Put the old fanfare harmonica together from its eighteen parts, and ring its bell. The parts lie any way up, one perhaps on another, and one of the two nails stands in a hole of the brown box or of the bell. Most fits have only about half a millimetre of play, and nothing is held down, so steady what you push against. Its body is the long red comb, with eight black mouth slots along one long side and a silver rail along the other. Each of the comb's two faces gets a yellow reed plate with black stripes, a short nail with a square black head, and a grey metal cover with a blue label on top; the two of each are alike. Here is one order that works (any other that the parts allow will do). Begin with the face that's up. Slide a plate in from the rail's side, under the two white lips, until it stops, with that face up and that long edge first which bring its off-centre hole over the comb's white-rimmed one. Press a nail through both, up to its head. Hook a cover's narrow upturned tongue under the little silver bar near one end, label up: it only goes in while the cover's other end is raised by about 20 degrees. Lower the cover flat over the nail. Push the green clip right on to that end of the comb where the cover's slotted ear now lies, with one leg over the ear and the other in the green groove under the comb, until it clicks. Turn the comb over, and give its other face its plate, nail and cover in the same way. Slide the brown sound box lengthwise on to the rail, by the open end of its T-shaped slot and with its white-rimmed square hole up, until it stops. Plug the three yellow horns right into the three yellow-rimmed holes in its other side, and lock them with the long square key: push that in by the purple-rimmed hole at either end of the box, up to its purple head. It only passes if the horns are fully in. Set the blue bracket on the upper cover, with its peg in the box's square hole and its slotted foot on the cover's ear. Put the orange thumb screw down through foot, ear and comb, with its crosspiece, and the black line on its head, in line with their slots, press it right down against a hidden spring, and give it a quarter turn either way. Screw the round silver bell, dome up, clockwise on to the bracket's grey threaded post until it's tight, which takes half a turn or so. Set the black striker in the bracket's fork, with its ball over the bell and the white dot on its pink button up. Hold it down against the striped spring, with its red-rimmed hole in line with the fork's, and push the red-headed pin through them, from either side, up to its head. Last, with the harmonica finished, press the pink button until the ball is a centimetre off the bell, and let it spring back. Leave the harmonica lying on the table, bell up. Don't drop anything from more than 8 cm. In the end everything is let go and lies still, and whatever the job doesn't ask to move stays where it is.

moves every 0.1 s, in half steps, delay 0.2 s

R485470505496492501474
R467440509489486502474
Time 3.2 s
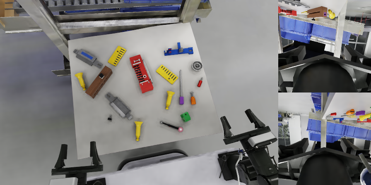C574 R590663276473520594404503472085 L452656249490510599401508490085

R442410524484478501486
R427386538482474500500
R421400543484476501500
R421418543486480499500
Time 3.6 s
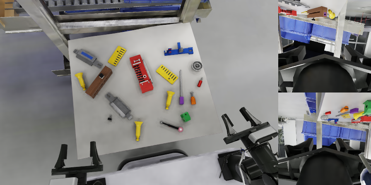C574 R583655278464530588407500462060 L452656249490510599401508490085

R426436539488484499500
R424444539490488498500
R424448539493490496500
R424450539493490496500
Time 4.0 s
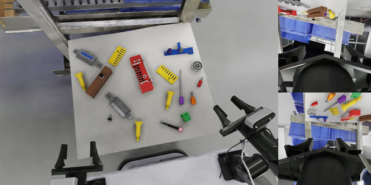C574 R570646284454540579412495452060 L452656249490510599401508490085

R422456539495490497500
R419462536497490495500
R418466532497490497500
R418468530499492496500
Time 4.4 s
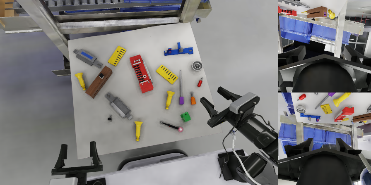C574 R557643290451547573415494447060 L452656249490510599401508490085

R419470526501492496500
R421470524501494496500
R420474522501494496500
R420476520503494497500
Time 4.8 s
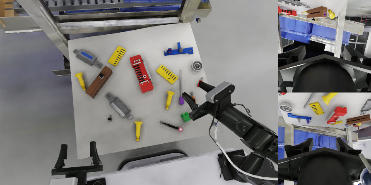C574 R542644294449553567418494443060 L452656249490510599401508490085

R423478516503494497500
R424478512505494497500
R424480510507494497500
R427478509506496499500
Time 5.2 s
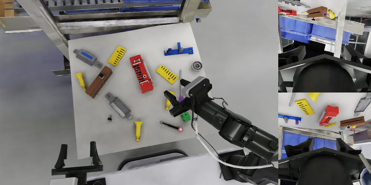C574 R528647295447557562421494439060 L452656249490510599401508490085

R427480505506496499500
R428478503508496500500
R432478502508496500500
R433478500510498500500
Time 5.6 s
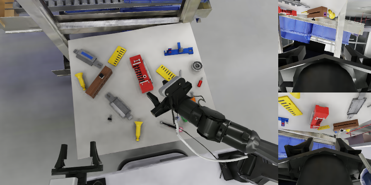C574 R513653295446561558424495435060 L452656249490510599401508490085

R433478498510498500500
R435478496510498500500
R440478495512498501500
R440476493512498503500
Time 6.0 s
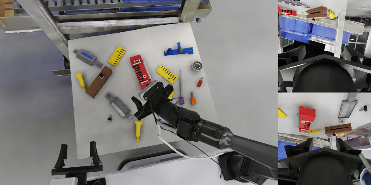C574 R500660292445563555427496432060 L452656249490510599401508490085

R442474494514500503500
R446470495513500505500
R455466499513502505500
R465458503513502505500
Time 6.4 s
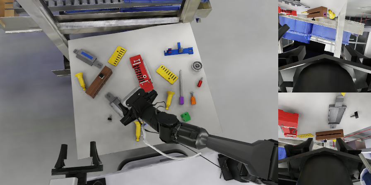C574 R488668288444565552430497429060 L452656249490510599401508490085

R472450506515502505500
R483438511515504507500
R490436516515506507500
R496434520514506509500
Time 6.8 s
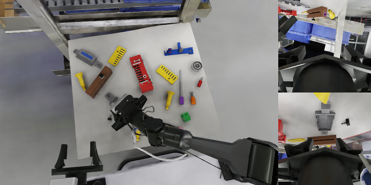C574 R481675285444566550432498427060 L452656249490510599401508490085

R497432522516506510500
R497430522516506510500
R495430522516504510500
R495428522514504509500
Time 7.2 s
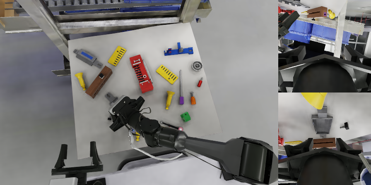C574 R480678285445567551431499427060 L452656249490510599401508490085

R493426521516504512500
R495420522516504512500
R498414520516504512500
R502412521516504512500
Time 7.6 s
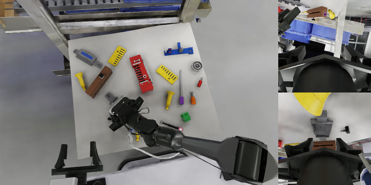C574 R479681286445567550431499427060 L452656249490510599401508490085

R502410521516506512500
R502410521516506512500
R504410521516506510500
R506418522514506509500
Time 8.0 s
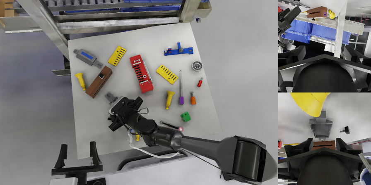C574 R478681286444566550432499427060 L452656249490510599401508490085

R506432518511506506500
R506458509505504505500
R505484505
hold
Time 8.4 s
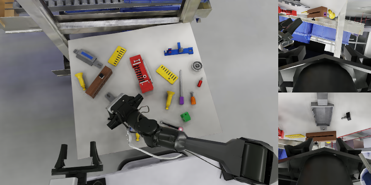C574 R478670288443561555430499428060 L452656249490510599401508490085

R502504498
R500504498
R500504500
R502504500
hold
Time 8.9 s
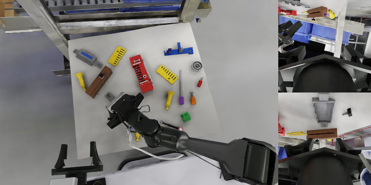C574 R479670288443560556430500429060 L452656249490510599401508490085

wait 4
R502526498499498496500
R503548497499498494500
R502552498499498494500
R498550498
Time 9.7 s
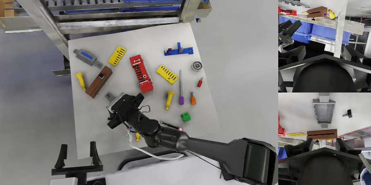C574 R480672288444561556430501429060 L452656249490510599401508490085

R496544499
R498540500
R500540502
R501542504500500498500
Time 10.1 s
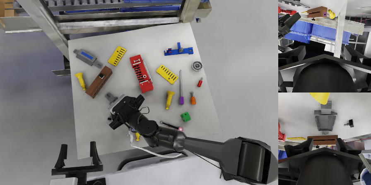C574 R480677288444562555431502428060 L452656249490510599401508490085

R503542507
R503540507
R505532507
R503524513502504498500
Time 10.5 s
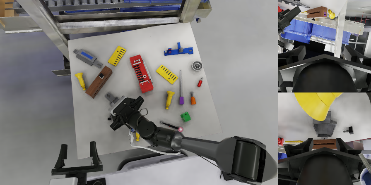C574 R479682287443562554432501427060 L452656249490510599401508490085

R502520519502506498500
R501518525502506498500
R501514523502506498500
R495506522503506503500
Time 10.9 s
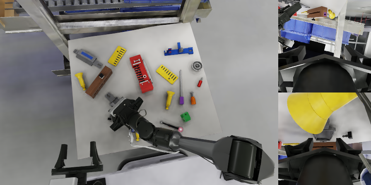C574 R479685287443562554432501427060 L452656249490510599401508490085

R490502518505506505500
R492502517503506503500
R497502514504506501500
R499500512504504501500
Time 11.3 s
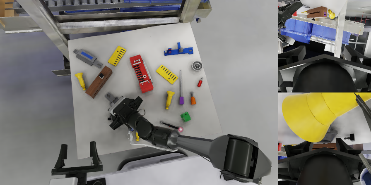C574 R478686288442561554431500427060 L452656249490510599401508490085

R501500513504506501500
R501502513504506501500
R503502513
R504500511
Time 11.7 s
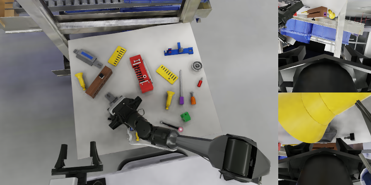C574 R477686288442561555431500427060 L452656249490510599401508490085

R504496511
R502496509
R501498504
hold
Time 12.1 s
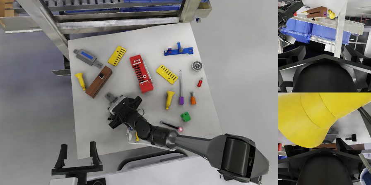C574 R478686290443560556430501429060 L452656249490510599401508490085

hold
hold
hold
R500500500500498498460
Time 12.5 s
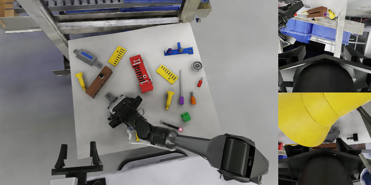C574 R478686290443560557430501429060 L452656249490510599401508490085

R500500500500498498460
R500500500500498500460
R500500500498500500460
R500500500498500500460
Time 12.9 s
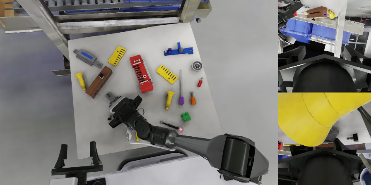C574 R478686290443560557430502429045 L452656249490510599401508490085

R500500500498500500460
hold
hold
hold
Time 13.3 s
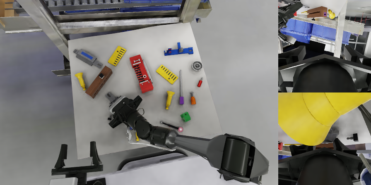C574 R478686290444560557430502429045 L452656249490510599401508490085

hold
R505472505500502502490 L505496505495502487472
R508442512 L510492510489502473472
R507440514499502504490 L509490508489502473484
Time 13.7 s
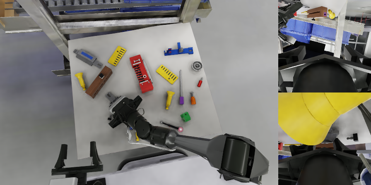C574 R478686290444561557430502429045 L452657249491512599401510489066

R518432530498510508490 L512478509491502474500
R529436547496516511490 L514474511491502474500
R540438560495522513490 L516474514490502471500
R549442566495526513490 L517476516488502469500
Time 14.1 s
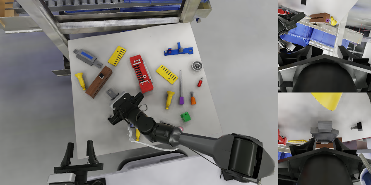C574 R481679294446561558427499432045 L454658250493520598403521489057

R552446562493526513490 L519476516489502467500
R551452556491524512490 L519476516488502469500
R554458554489526514490 L523478517487502466500
R556462553486528516490 L524478520487502466500
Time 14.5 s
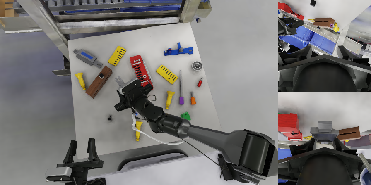C574 R490672305453561564417493445045 L456657252497529596408536487057

R548466543489522514490 L523478517488502469500
R551470539486524516490 L527478518487502466500
R553472538484524517490 L530478521483502464500
R539476527487518514490 L527480518488502471500
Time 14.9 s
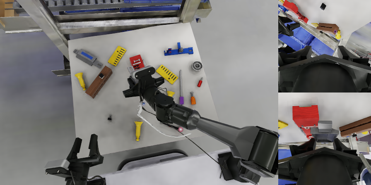C574 R500669314461564567409485462045 L459657254503538593415550483057

R546480526485520515490 L528480520486502468500
R549482527482524517490 L534480524483502464500
R556484526479528522490 L541478527479502457500
R558486525477528524490 L547478528477502454500
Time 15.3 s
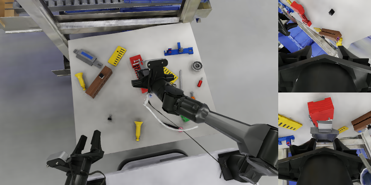C574 R511668319469569565405477479045 L463657257510546588424561477057

R552490517477528524490 L549480531477502454500
R547496510475526523490 L551480531477502454500
R540500504474524525490 L555480530475502454500
R536500502474524527490 L559478529475502454500
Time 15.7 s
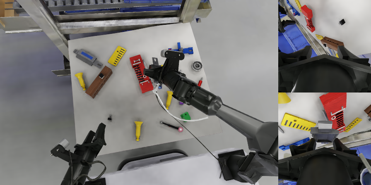C574 R522667322475576560406467503045 L469656262520554582440573467057

R529502498473522529490 L563478530473504453500
R526504495473522529490 L564478528473504453500
R519504490473522531490 L567476529474504451500
R513502488473522533490 L570476527474504451500
